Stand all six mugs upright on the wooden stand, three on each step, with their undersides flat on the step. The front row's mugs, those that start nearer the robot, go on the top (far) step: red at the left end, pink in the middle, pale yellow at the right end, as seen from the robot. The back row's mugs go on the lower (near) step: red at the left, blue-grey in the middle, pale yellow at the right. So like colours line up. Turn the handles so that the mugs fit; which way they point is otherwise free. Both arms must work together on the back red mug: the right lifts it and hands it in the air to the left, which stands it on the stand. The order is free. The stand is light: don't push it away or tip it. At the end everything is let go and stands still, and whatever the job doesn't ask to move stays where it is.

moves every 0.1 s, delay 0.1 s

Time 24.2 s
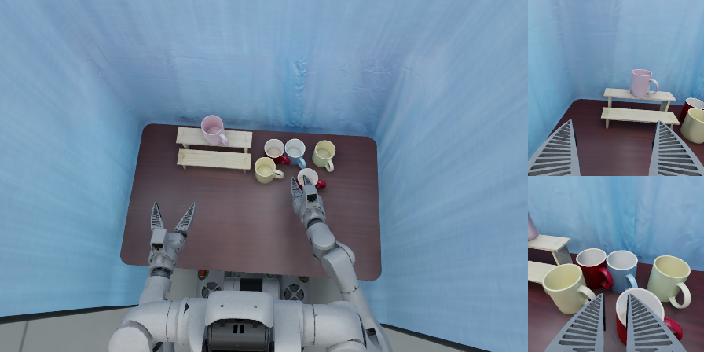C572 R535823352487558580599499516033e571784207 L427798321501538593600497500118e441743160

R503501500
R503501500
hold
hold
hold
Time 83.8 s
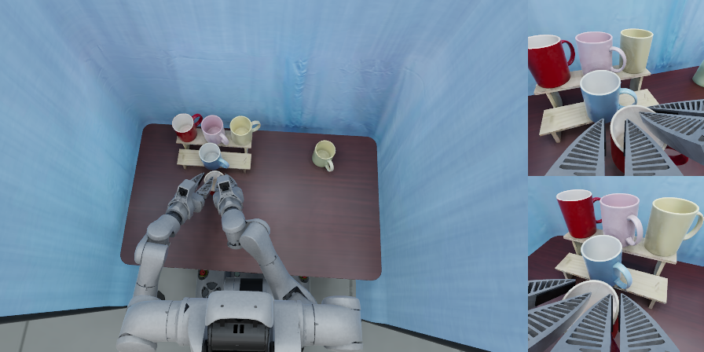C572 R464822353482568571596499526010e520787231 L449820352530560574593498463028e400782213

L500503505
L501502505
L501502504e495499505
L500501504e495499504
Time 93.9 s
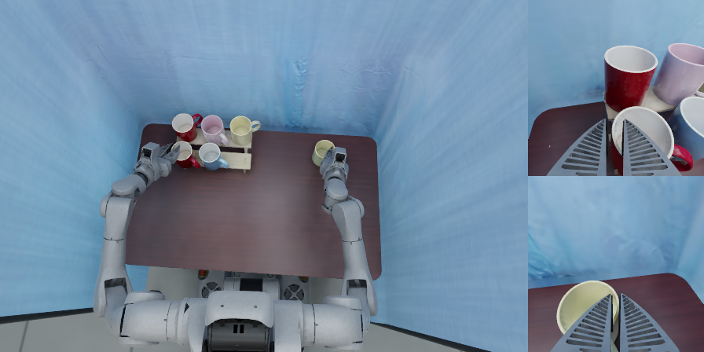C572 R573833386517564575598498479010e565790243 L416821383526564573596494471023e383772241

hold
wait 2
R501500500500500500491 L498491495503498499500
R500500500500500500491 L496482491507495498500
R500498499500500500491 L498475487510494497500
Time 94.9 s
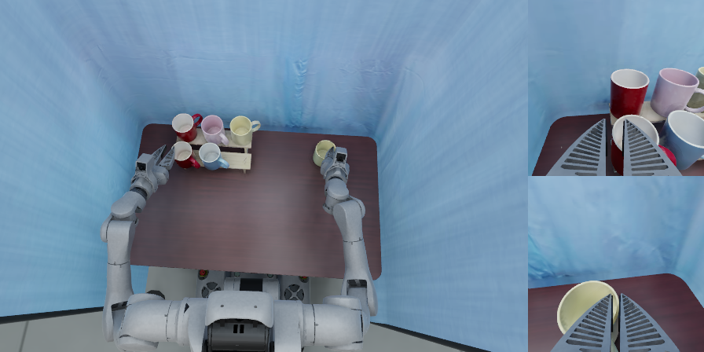C572 R573832386517565574598498479010e565790243 L414809375518550585598496481024e390777222

R498493502 L504494476505496500500
R499494502 L503498480503497500500
R499495502e505498503 L502497482504496501500
R499495502e506498503 L504498482504497501500
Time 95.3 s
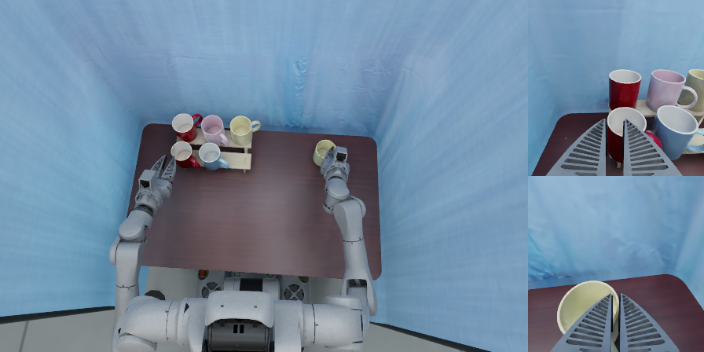C572 R573831386517565574598498479009e565789243 L416807365513544589599498487024e397777207

R499495502 L503498485503497501500
R498496502 L502498488502498500500
R497496502 L502498491502498500500
R497496502 L501498493
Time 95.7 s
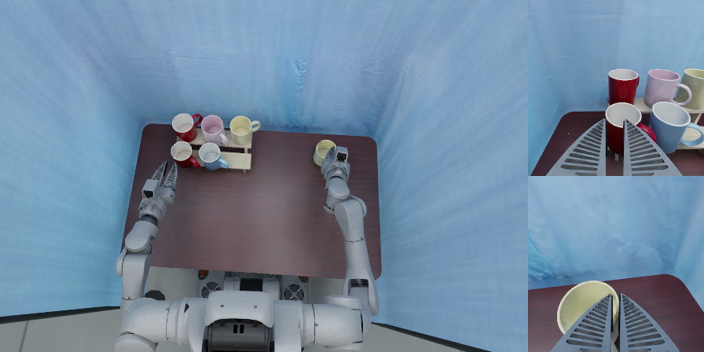C572 R573831385517565574598498479009e566789243 L417807359509541591600499490024e401776198

R498496502 L501497494
R499497501 L500497495502499500500
L500497496
L501498495502499501500
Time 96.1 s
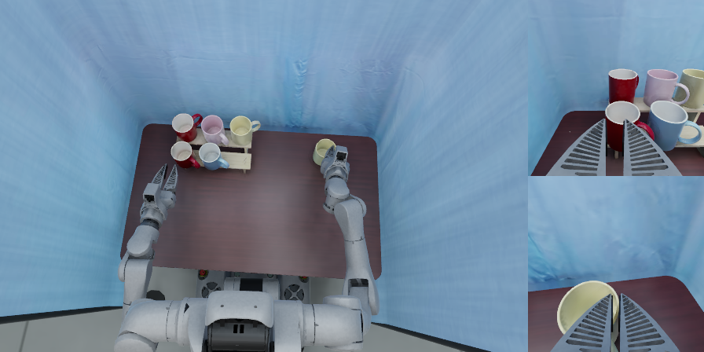C572 R573830386517564575598499479009e566789244 L417807357508540591600499491024e402774195

L500497496
L500497498
L499497500
L499496501
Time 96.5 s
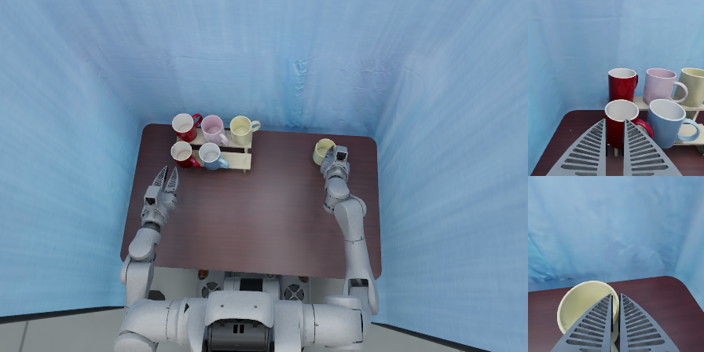C572 R573829386517564575598499479009e566789244 L418807355508539592600500492024e403773193

L499496501
L499498500
hold
hold
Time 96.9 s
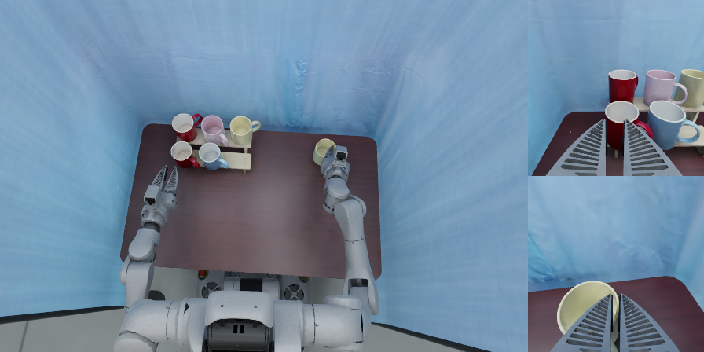C572 R573829386517564575598499479009e566789244 L418806356507539592600500492024e403773193

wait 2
R494492498499498500491
R488483497
R480480495500496500492
R470482492500493500491
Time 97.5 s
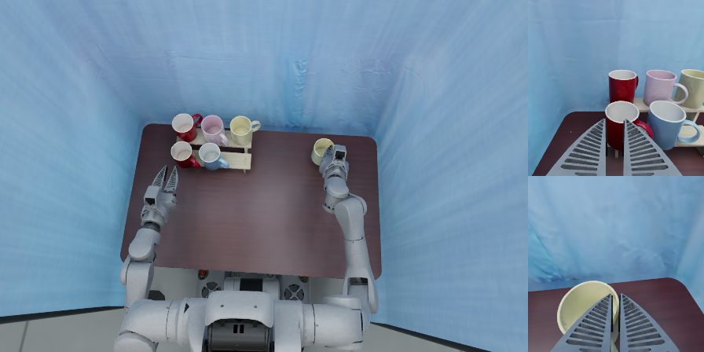C572 R569825385515565575598498482009e565789245 L418806356507539592600500492024e403773193

R473487492500494500492
R472490492500494500492
R466491491499493500492e502500500
R465492490499492500492e503499501
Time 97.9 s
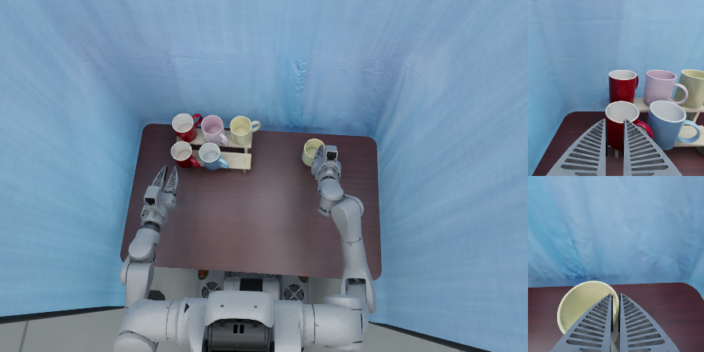C572 R558820382508565576600499491009e564789245 L417806356507539592600500492024e403773193

R469491492500492499492
R467492491500492500492
R465493491500493500492
R465494492500493500492
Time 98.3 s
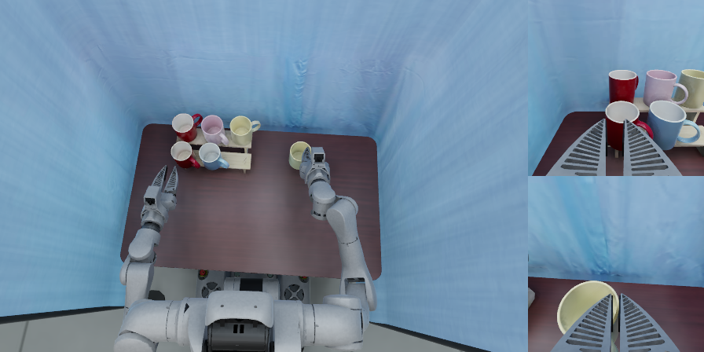C572 R544816379500565576600498502009e564789246 L417806356507539592600500492024e403773193

R462495492499492501492e502498505
R465495493500492500492e505498507
R469494496501493499492
R467494496501493500492
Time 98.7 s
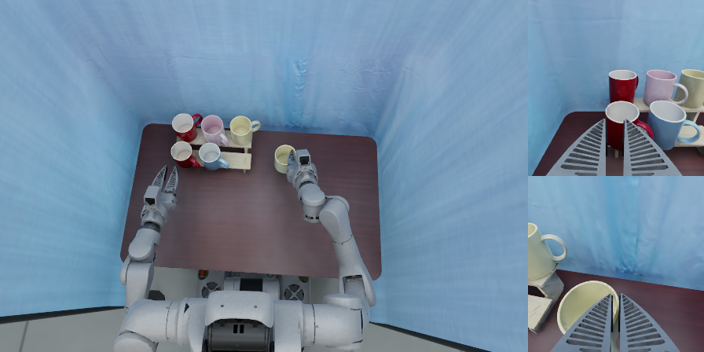C572 R531815376492566575599499512009e564789247 L417806356507539592600500492024e403773193

R466495496500493500492
R464497497500493500492e501497510
R462498498500493500492e504496511
R468498500501494500492
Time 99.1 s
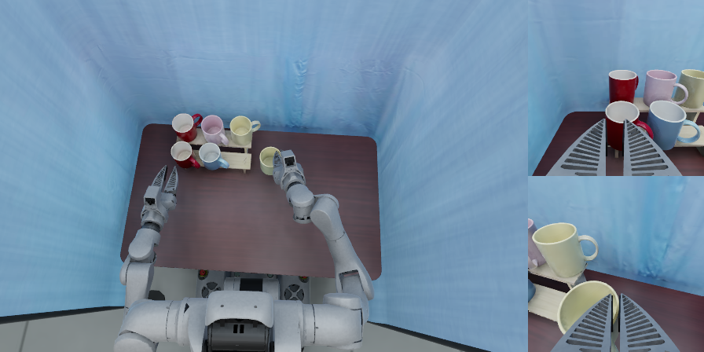C572 R516813374484566574598498522009e562789250 L417806356507539592600500492024e403773193

R468498503501494501492
R466501503501494501492
R469500504501495500492
R479499503501496501492
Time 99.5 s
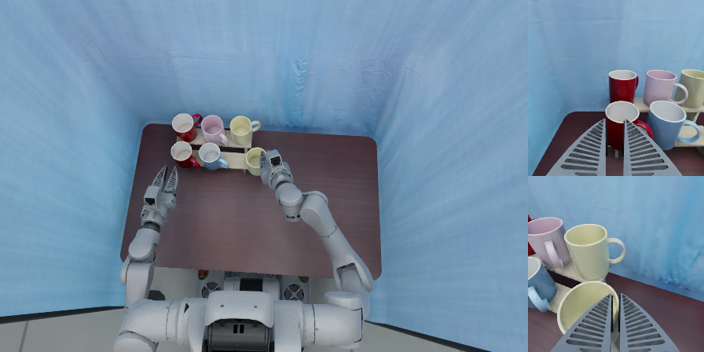C572 R501814374477565573595498532009e562788255 L417806356507539592600500492024e403773193

R483500505501497501492e505496509
R485503505501498500492e505496509
R487502506501498500492
R490501506
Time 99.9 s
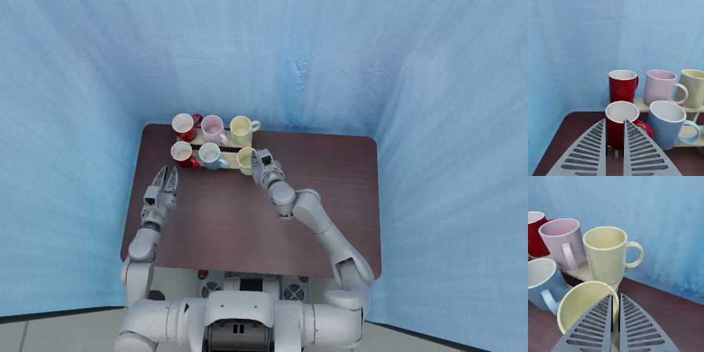C572 R493814375473564572593498536009e562787258 L417806356507539592600500492024e403773193

R491501504500499501492
R491501503500498501492
R492501503
R494501502
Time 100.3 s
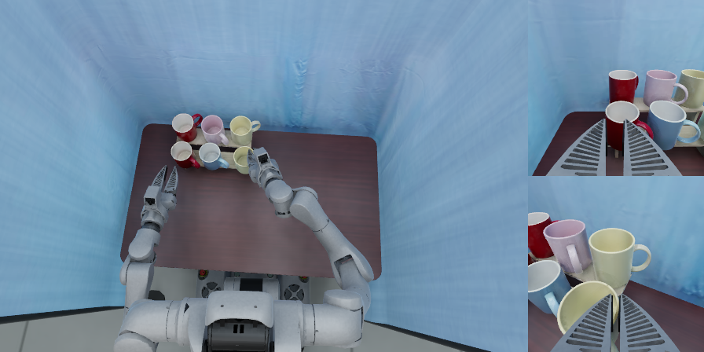C572 R490814376472564572593499538009e562786259 L417806356507539592600500492024e403773193

R495500502
R494500502501499500492e504498504
R495501503e505497504
R499501503
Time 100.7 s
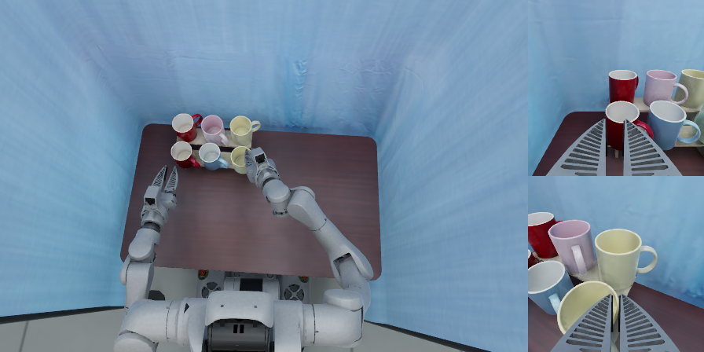C572 R488815377471563572592498539009e562786260 L417806356507539592600500492024e403773193

R499500501
R499501500
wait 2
R498505503499500501492
R498509506
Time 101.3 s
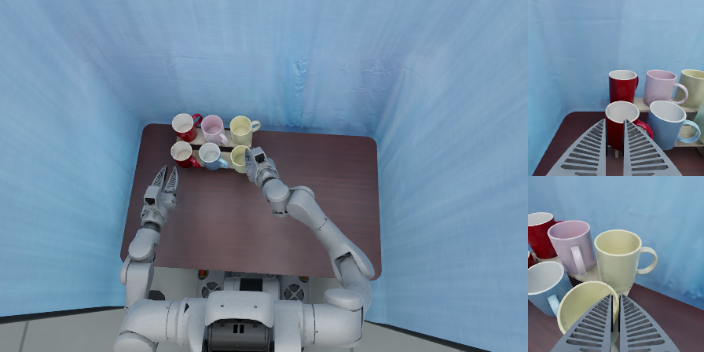C572 R488815377471563572592498539009e563786261 L417806356507539592600500492024e403773193

R499509507
R500509506499501500492
R500506504
R498503502
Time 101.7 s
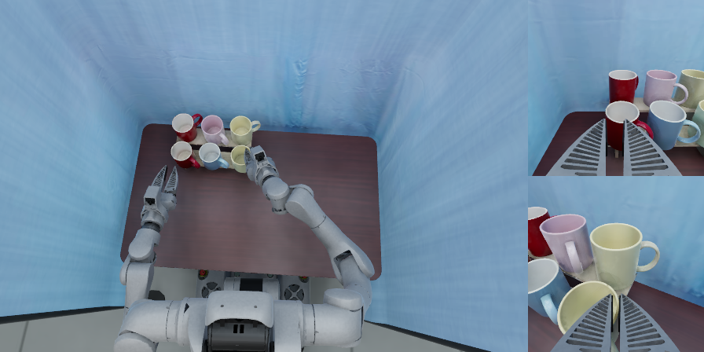C572 R487819379471564571592499539009e563785262 L417806356507539592600500492024e403773193

R499501501
hold
R499500501500500500518
R499500501500500500518
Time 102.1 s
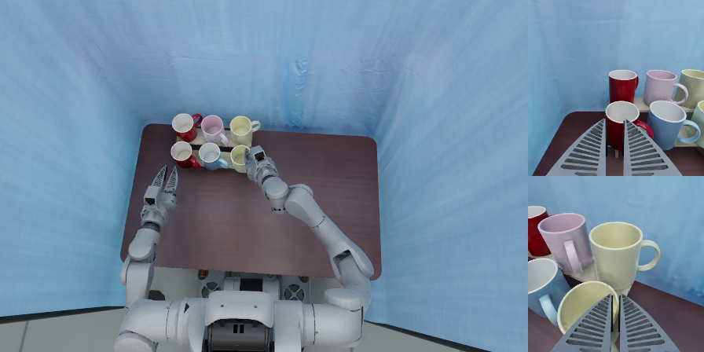C572 R487819380471564571592499539010e562785262 L417806356507539592600500492024e403773193

R499500500500500500516
hold
hold
hold
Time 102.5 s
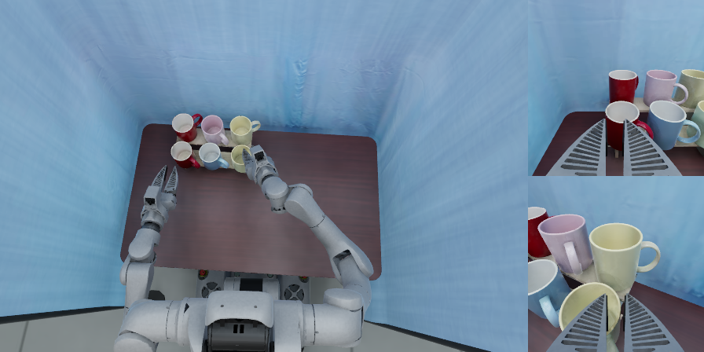C572 R487819380471564571592499538025e562785262 L417806356507539592600500492024e403773193

hold
R502493496503500502500
R504483492506500503500
R507477487508500504500
R508473485510500504500
R515480479507504503500
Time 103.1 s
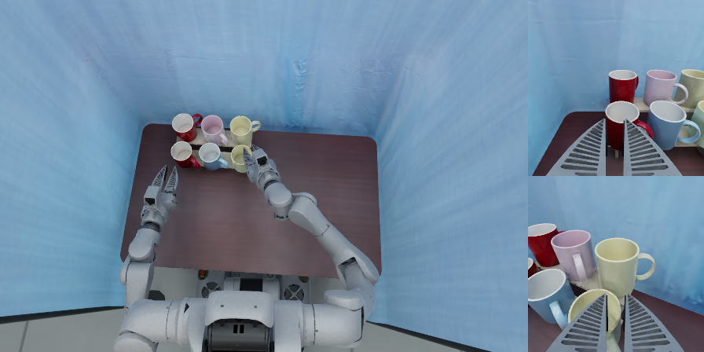C572 R488811377468556577592499539025e567786255 L417806356507539592600500492024e403773193

R522487474503508501500
R523491474502509500500e492510461
R512496481501505501500e488508470
R510502482500503501500
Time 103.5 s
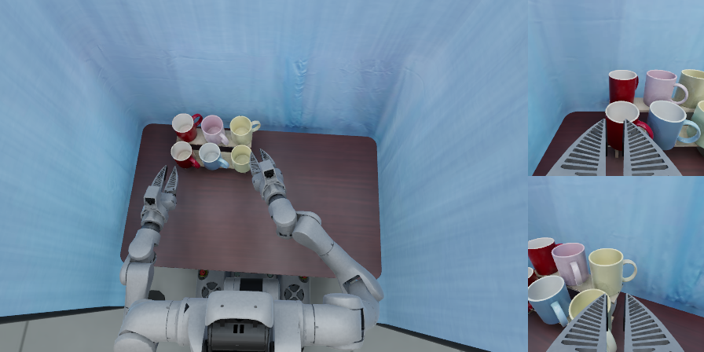C572 R495804370475549583595498530025e570788243 L417806356507539592600500492024e403773193

R513502485502503501500
R515502487502503500500
R511503488501502500500e500500474
R510501491501502500500e496501476
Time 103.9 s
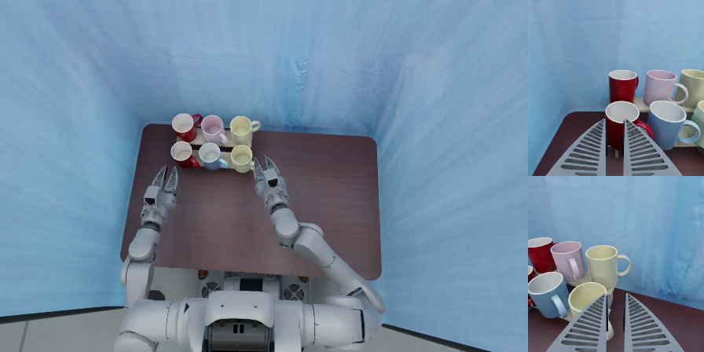C572 R500804365478547586597498526025e570789234 L417806356507539592600500492024e403773193

R505504489500501501500
R506503492
R506501495501501500500
R505500496e497500487
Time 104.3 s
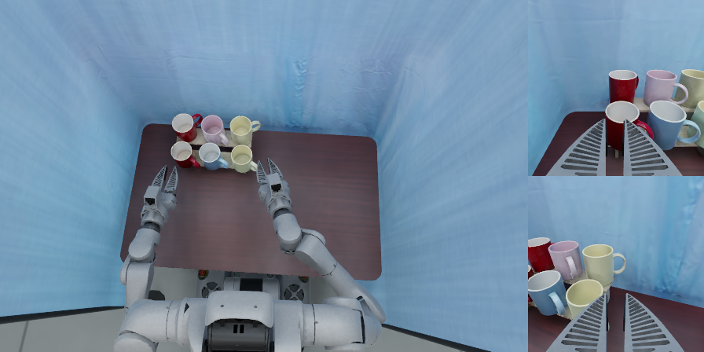C572 R502804362479546586597498524025e570789227 L417806356507539592600500492024e403773193

R503501495501501501500e495500486
R504502494
R504501495
R503500498
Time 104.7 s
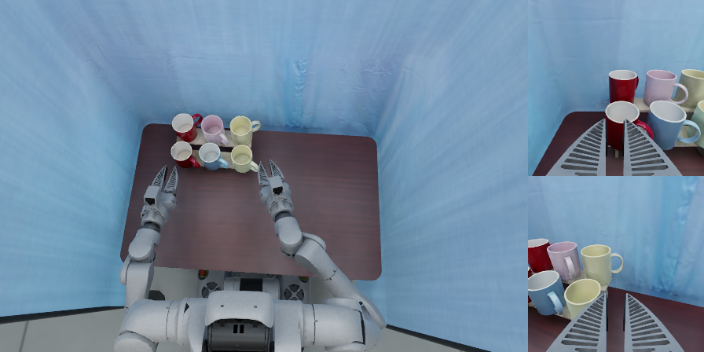C572 R504804360480544587597499523025e569789223 L417806356507539592600500492024e403773193

hold
hold
hold
hold
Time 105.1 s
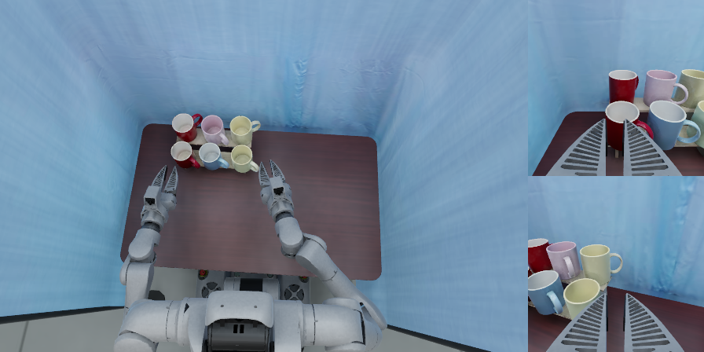C572 R504804360480544587597499523025e570788223 L417806356507539592600500492024e403773193

hold
hold
hold
hold
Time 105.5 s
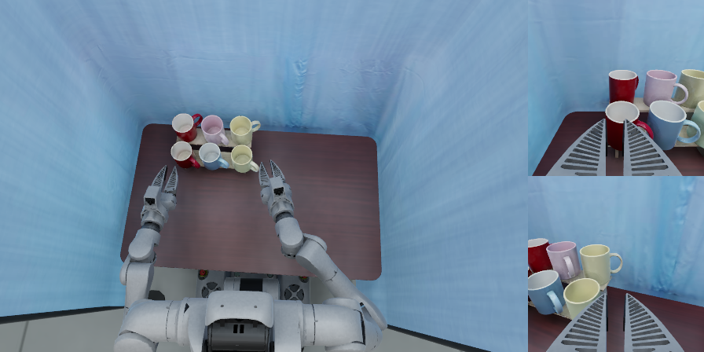C572 R504804360480544587597499523025e570788223 L417806356507539592600500492024e403773193

hold
hold
hold
hold
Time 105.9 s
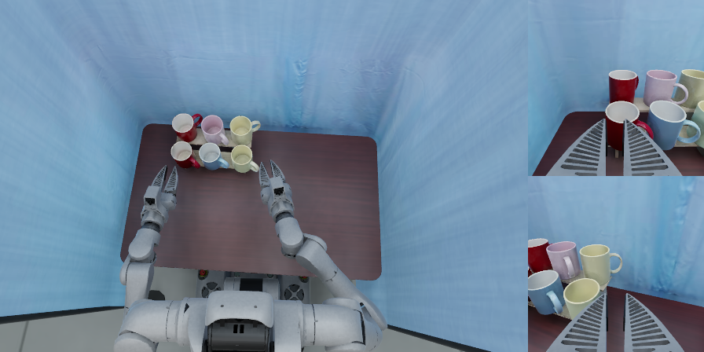C572 R504804360480544587597499523025e570788223 L417806356507539592600500492024e403773193

done
